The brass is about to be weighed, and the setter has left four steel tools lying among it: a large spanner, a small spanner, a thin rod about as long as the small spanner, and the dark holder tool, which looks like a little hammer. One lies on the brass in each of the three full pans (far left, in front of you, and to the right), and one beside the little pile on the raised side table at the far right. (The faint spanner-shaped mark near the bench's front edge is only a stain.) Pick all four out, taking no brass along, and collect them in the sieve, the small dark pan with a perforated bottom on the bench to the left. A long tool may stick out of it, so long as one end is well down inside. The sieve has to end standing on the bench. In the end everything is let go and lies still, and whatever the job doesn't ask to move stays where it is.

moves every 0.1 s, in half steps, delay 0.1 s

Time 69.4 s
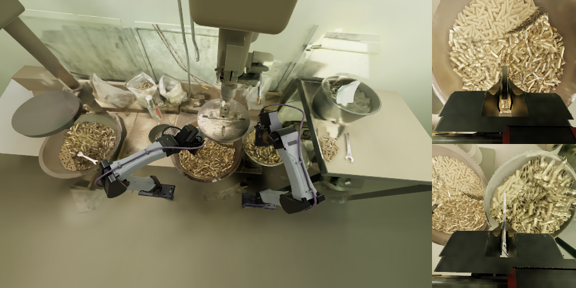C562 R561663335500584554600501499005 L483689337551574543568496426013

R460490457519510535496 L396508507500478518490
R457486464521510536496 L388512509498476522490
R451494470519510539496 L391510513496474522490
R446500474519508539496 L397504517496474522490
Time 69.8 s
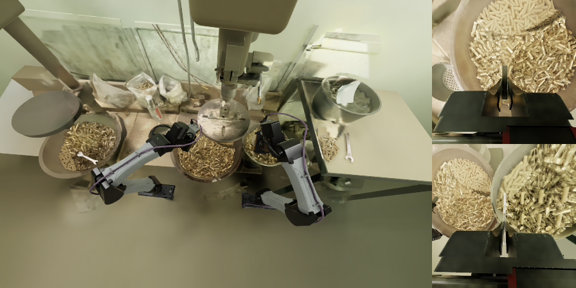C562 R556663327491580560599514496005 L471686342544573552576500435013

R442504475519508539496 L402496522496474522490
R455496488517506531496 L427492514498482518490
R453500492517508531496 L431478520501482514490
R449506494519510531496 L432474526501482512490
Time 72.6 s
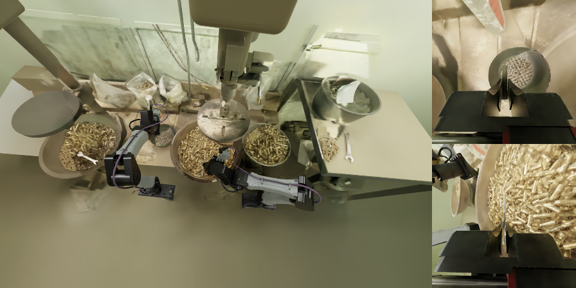C562 R492690314448547571575566511005 L408707377485573567598519501013

R401448540520496522496 L490580505501498506490
R424458532517496517496 L490570501497498506490
R429458534516494519496 L490564501496498504490
R431452538514494519496 L490552503
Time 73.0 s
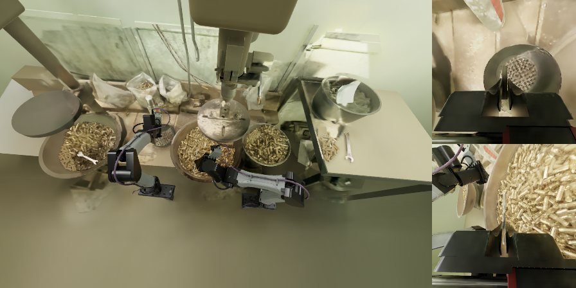C562 R480689318444542572571568516005 L407716378485572568598519502013

R427452544514494521496 L492554501
R435458540511494517496 L494556495496498504490
R449462532511492517496 L496550494496498504490
R456462530509494515496 L494540495
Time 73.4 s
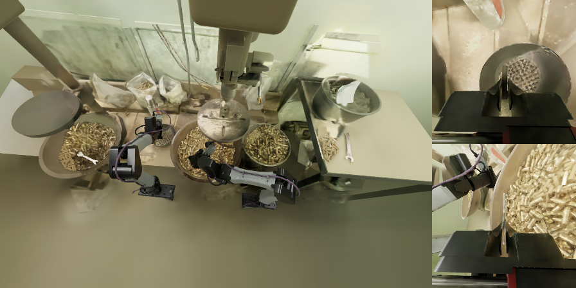C562 R472687323441537572568571519005 L407721378485571568598519502013

R462462527509494515496 L494534495496498504490
R466464525509496513496 L495534492496498504490
R470466523509496513496 L495534488494498504490
R470468523507496513496 L495536486492498505490
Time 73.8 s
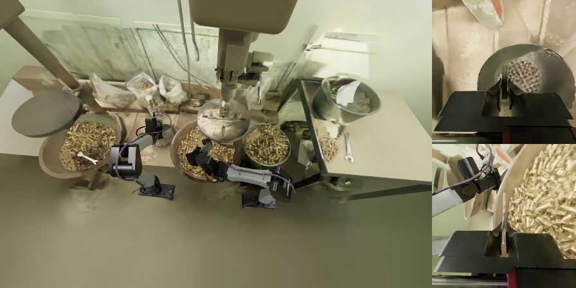C562 R468686326438535571566572522005 L407723379485570570598519503013

R472468524507496513496 L495536486492498505490
R472470524507496513496 L495536486492498505490
R476470520509496511496 L495534484492498505490
R479470514509498509496 L495532484492498505490
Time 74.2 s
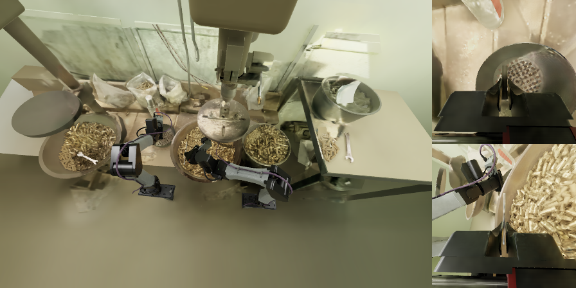C562 R466686328437534570564573523005 L407724379484570570598519503013

R483470511507498509496 L495528486492498505490
R485470511507500509496 L495528486492498505490
R485474511507500509496 L495528484490498505490
R487474511507500509496 L497528484490498505490
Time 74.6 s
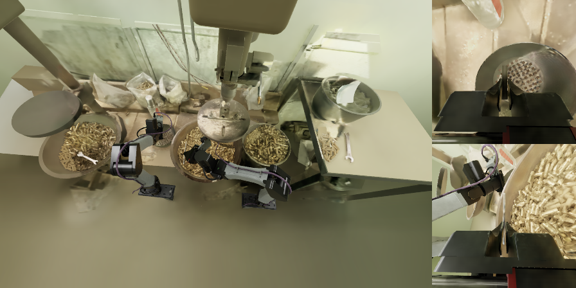C562 R465685328436533570563574523005 L406725380484569570598519503013

R489478509507500507496 L497524486492500503490
R493484509504500506496 L499516490494500502490
R497490506 L502506496
R498498502
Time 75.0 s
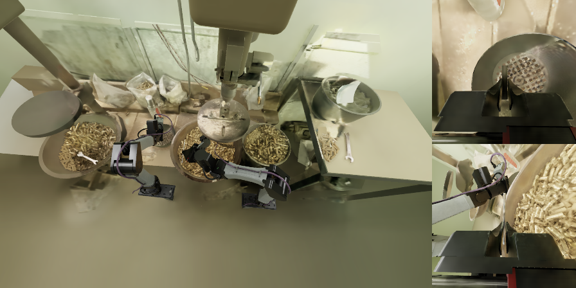C562 R463682329435529570561575525005 L406728378483572567598521503013

R500502500
hold
R502504498
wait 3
L500500500500502500532
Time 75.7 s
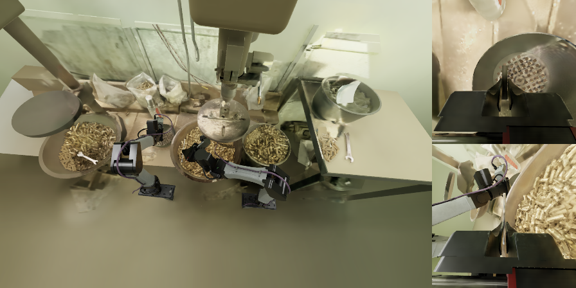C562 R463682329435528571560576526005 L405728378482572567598521504013

L500500500500502500532
L500500500500500500527
hold
hold
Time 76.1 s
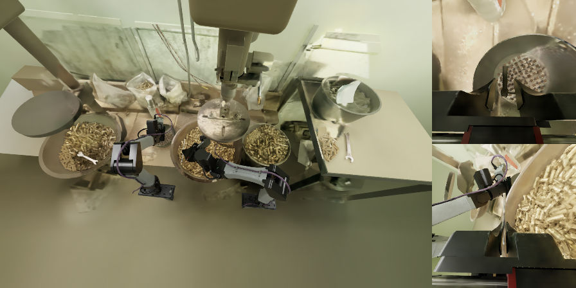C562 R463682329435528571560576526005 L405728378482571568598522503044

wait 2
L504476500
L506452499498500498500
L522418498498504494500
L538382501499504492500
L563366491499508486500
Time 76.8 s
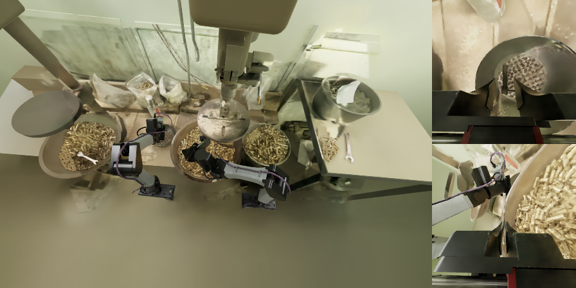C562 R463682329435528571560576526005 L406723378483572567598521502044

L580372475494508480500
L580386449486510473500
L577390433481508469500
L575390419481510463500
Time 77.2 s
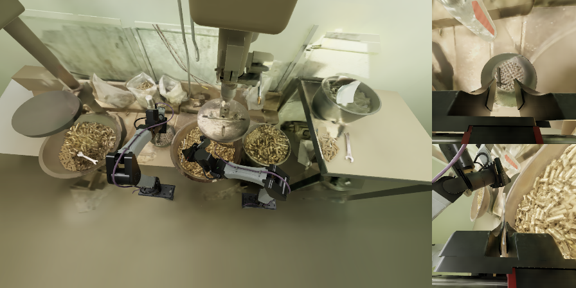C562 R463682329435528571560576526005 L416703379491571570599515498044

L583388411482512457500
L590396396480516454500
L595402388480518450500
L591420390480516452500
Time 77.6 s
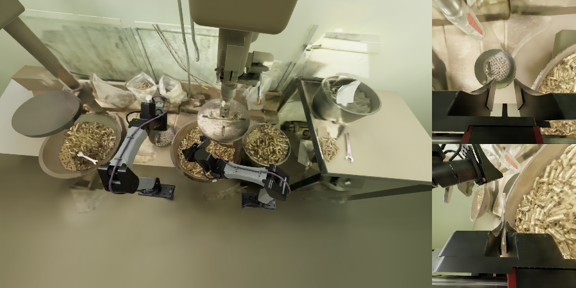C562 R463682329435528571560576526005 L427685371507574567600499492044

L585434394480516456500
L580442401480514458500
L560458423485512467500
L562464425487510469500
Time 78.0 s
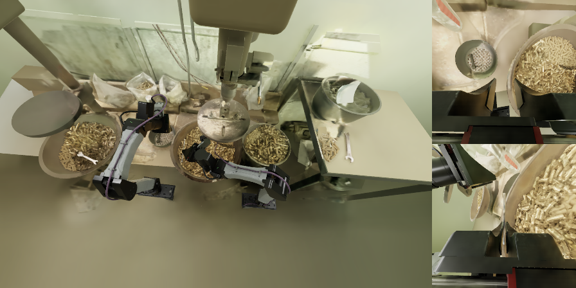C562 R463682329435528571560575526005 L438677360525575561597480485044

L568466422489512467500
L579466413489514463500
L579480409487514465500
L576500407483514469500
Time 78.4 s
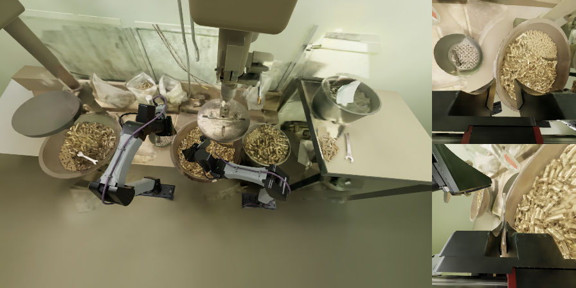C562 R463682329435528571561575526005 L447672352538572558593468480044

L567514416482514475500
L557518435484510479500
L546514452491508483500
L541510466495506484500
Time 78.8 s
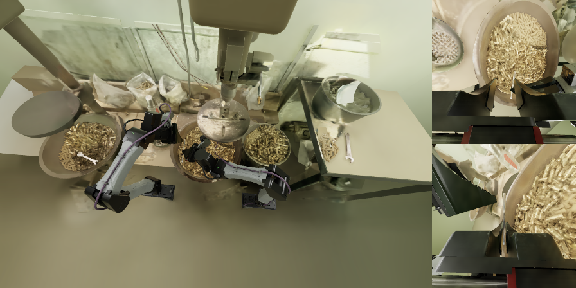C562 R463682329435528571561575526005 L456676341547573550588459476044

L536502475499506484500
L527494484501504486500
L523492488501502488500
L521494492501502488500
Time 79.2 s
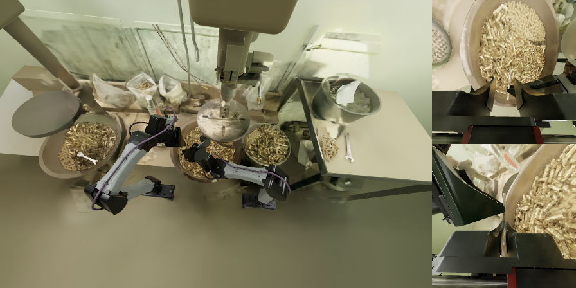C562 R463682329435528571561575526005 L460679339550573547586456475044

L521498492501502490500
L520500494501502490500
L522500494501502492500
L518498496501502492500
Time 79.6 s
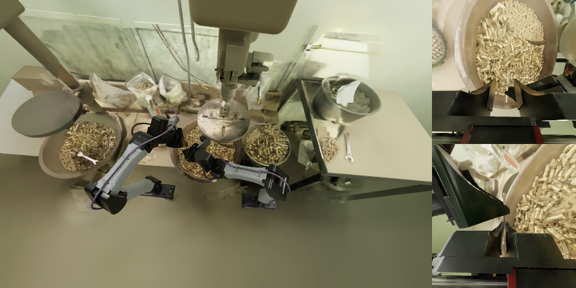C562 R463682329435528571561575526005 L462681339552572546585455475044

L514494497501500494500
L508494497499500494500
L506494496
L506494496
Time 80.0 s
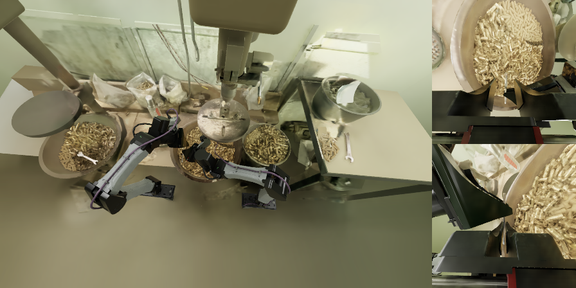C562 R463682329435528571561575526005 L464681339553571546585454474044

L506494496
L506496496
L504496496
L504496496
L503498494
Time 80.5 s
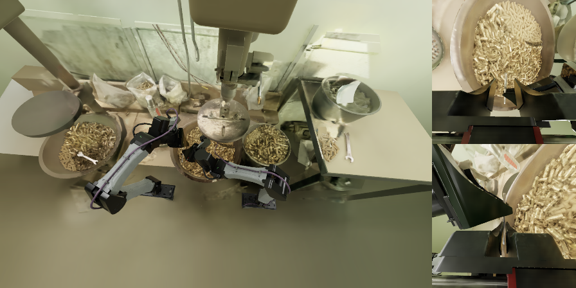C562 R463682329435528571561575526005 L464681339553571547585453475044

L502498496
L502498496
L500496496
L500496498
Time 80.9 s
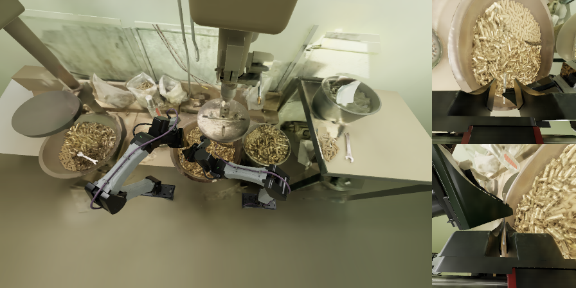C562 R463682329435528571561575526005 L464681339554570546584452474044

hold
hold
hold
hold
L500500500500500500460
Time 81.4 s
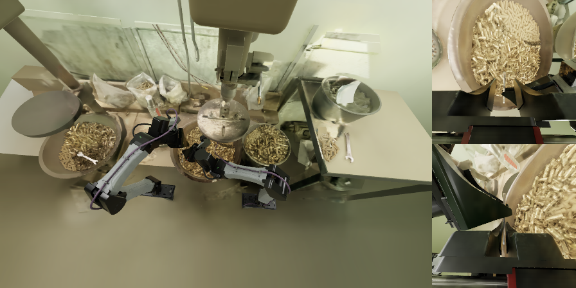C562 R463682329435528571561575526005 L464680338555570546584452474044

L500500500500500500460
L500500500500500500473
L502500498500500500495
L502500498500500500495
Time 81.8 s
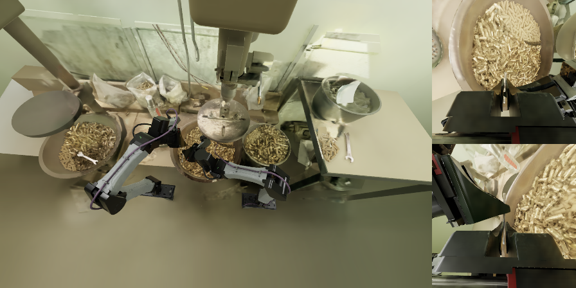C562 R464682329435528571561575525005 L464680339554570546584452474005

L502500498500500500495
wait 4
R498500500500500500520
R498500500500500500520
R498500500500500500516
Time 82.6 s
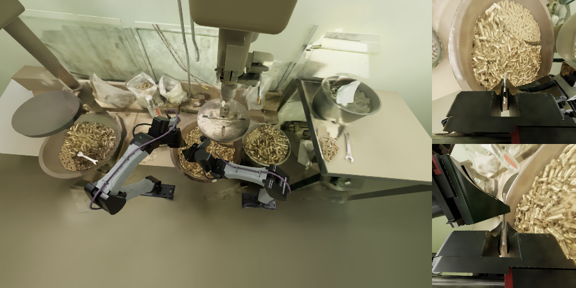C562 R464682329435528571561575525015 L465680338554570546584452474005

R498500502 L496502504
L494502504
L494502504
R509496487 L496502504
R520492476 L496502504
R543490460498502500500 L484480499
R560488445496504500500 L473460492500498502496
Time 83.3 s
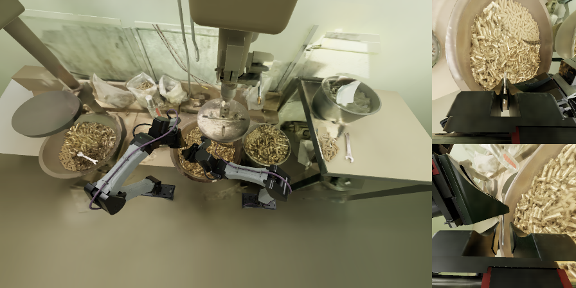C562 R465682328435529570561575525023 L465680338555570546584452474005

R573490442496510500500 L454448502497496510495
R582500451494514499500 L441442509494498519496
R581510465494518497500 L439456513490498523496
R585516479494520495500 L436498521480498530496
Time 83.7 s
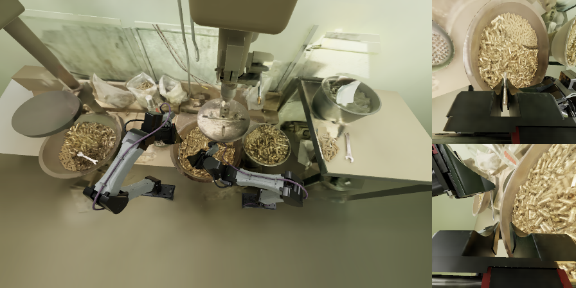C562 R475679318434529570559577524023 L459671341551570550586454477005

R585518485494520495500 L436524527477500534496
R589516486494520495500 L431534540475498536496
R568514492496516494500 L446526529482500530496
R568510496497514492500 L446528531484500529496
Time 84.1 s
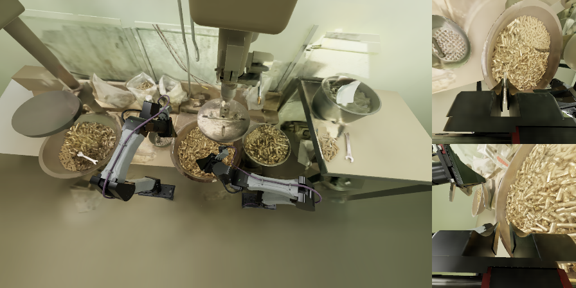C562 R487679314438531573560578518023 L451673349541580545591463483005

R572510502497514490500 L445530535486498529496
R586510501497514488500 L436536554485496531496
R573508504497512490500 L445534543486496527496
R573510512497514488500 L445538541486498527496
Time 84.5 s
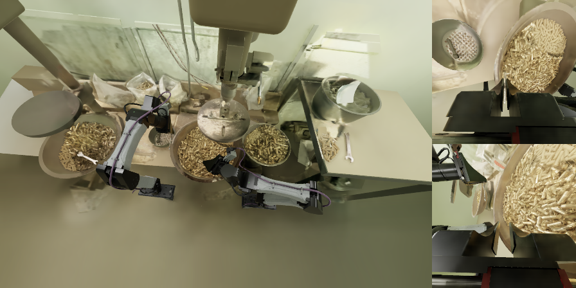C562 R496677312440531574560578516023 L444677356532586541595471487005

R578514516497514484500 L445538541486498529496
R588514517495514484500 L438542553487496531496
R571512510497510486500 L447538541486498527496
R567510508495508484500 L447542539488498525496
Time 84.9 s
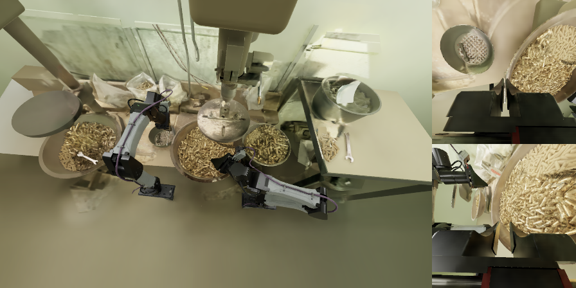C562 R507674315445532577562578512023 L438683364523590537597479489005

R567514506494504480500 L445542543490498527496
R577506512494504478500 L440548555490496529496
R561496507497502484500 L450542550492496525496
R557482505499500484500 L448544551494496523496
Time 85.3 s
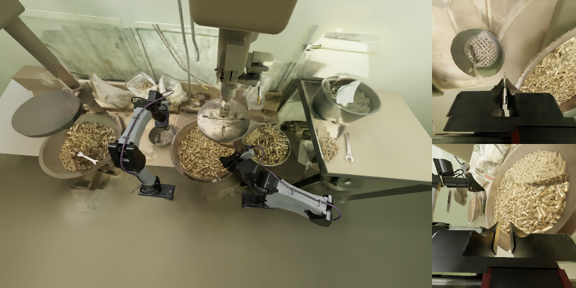C562 R518674317451537579566575506023 L433690370515594532599487492005

R557476505498500482500 L446546551496496522496
R567470510498502482500 L439552559496494524496
R555474507501502484500 L448546549496496522496
R554478503498500482500 L448550545496494518496
